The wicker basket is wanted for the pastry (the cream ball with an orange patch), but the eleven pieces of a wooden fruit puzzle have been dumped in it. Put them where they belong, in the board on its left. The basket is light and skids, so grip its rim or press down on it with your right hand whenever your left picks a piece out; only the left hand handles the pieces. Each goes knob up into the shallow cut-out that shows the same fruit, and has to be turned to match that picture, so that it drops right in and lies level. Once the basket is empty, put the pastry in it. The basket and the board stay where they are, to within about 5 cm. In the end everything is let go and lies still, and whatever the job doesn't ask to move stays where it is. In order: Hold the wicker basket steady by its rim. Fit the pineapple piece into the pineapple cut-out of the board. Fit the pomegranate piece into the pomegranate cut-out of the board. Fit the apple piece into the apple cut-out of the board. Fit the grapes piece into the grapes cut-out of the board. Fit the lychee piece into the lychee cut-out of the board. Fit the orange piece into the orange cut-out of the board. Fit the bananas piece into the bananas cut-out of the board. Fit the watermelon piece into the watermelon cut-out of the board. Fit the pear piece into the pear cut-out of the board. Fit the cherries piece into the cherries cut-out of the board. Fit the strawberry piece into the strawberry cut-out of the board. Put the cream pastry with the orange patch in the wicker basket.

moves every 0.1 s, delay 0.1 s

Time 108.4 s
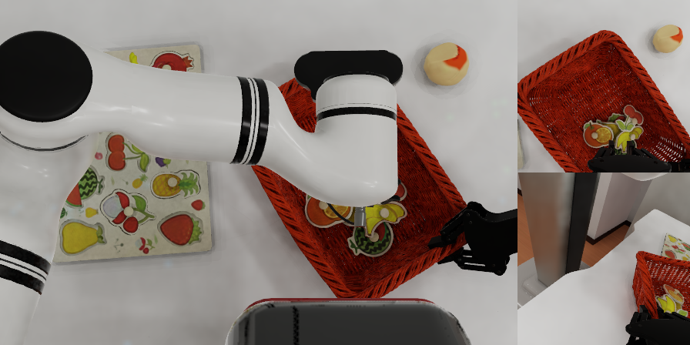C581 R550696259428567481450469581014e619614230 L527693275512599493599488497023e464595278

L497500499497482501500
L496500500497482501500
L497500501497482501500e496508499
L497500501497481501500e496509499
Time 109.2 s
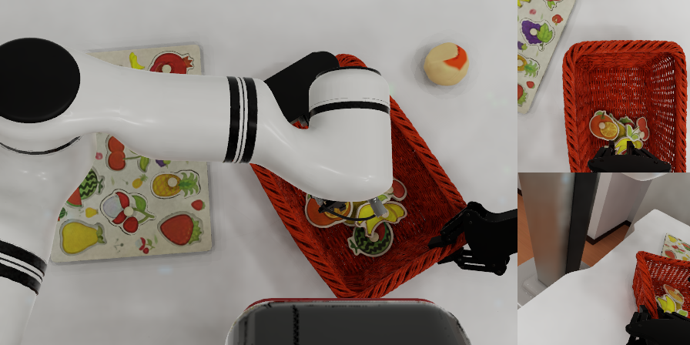C581 R550696259428567481450469581014e619614230 L524693276513599492586493551023e462598277

L497501499497482501500
L497500499497482501500
L497500500496482501500
L497501500496482501500
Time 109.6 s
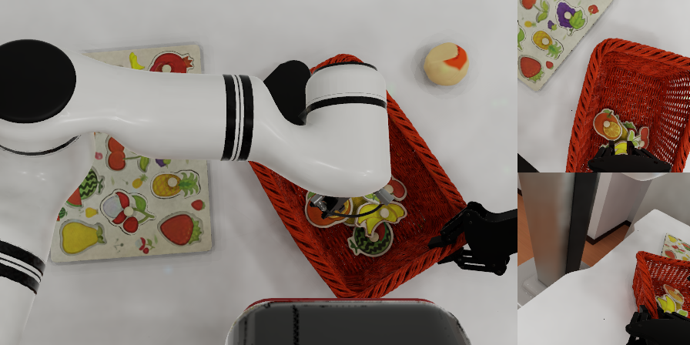C581 R550696259428567481450469581014e619614230 L523693275514599491569497572023e461598277

L497501500496481501500
L498500499496481501500
L497500499497481501500e498509498
L497501499497482502500e498509497
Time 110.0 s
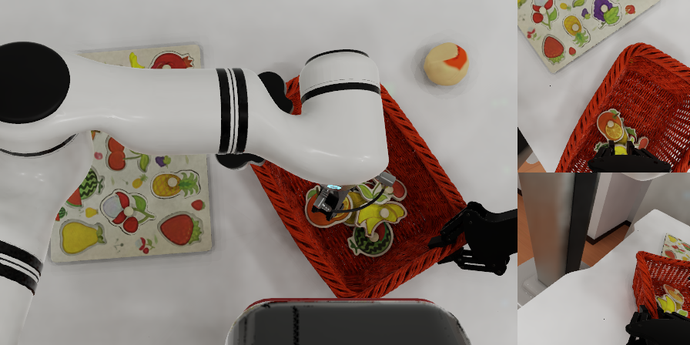C581 R550696259428567481450469581014e619614230 L522693276515598490546502589023e460600277

L496502498496482502500
L498501499496482501500
L497501499496482501500
L497501499496482502500
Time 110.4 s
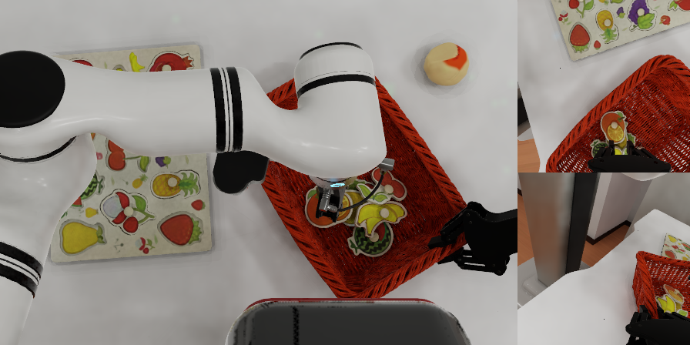C581 R550696259428567481450469581014e619614230 L520693276515598490521507598023e459602276

L497501499496481502500
L498501499496481501500
L497501499496482501500
L497501499496482502500
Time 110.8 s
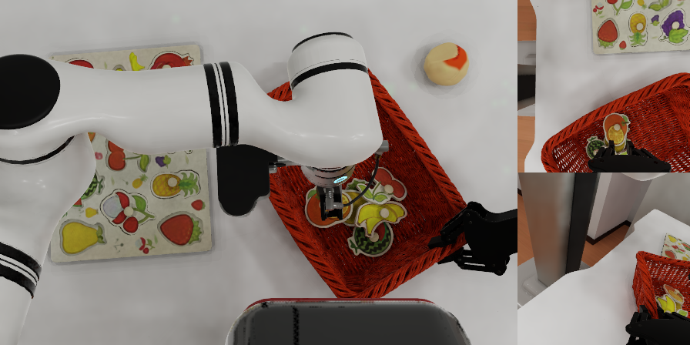C581 R550696259428567481450469581014e619614230 L519694276516598489493513599023e459603276

L497501500496482502500
L498501499496482501500
L497501499496481501500
L496503499497487501500
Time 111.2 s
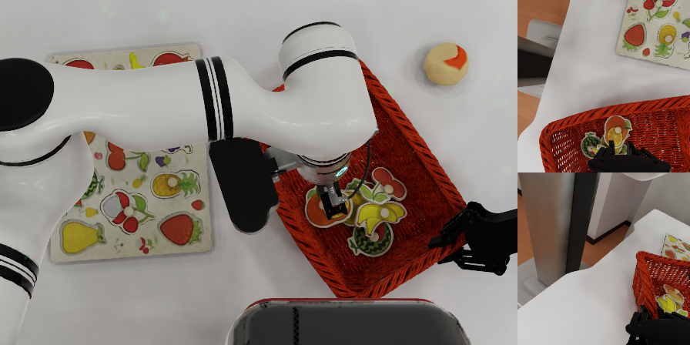C581 R550696259428567481450469581014e619614230 L518694276517598488466517592023e457604276

L495505500498493501500
L495505500499495501500
L496506500499495500500
L496506500499495500500
